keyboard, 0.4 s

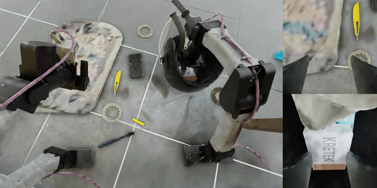R 242 651 319, 3 100 -1, 99 -3 14, 55. L -228 518 228, 14 76 63, 97 0 -22, 73. Camera 728, 2 95 30, 100 -2 0

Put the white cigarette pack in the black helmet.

R> z20
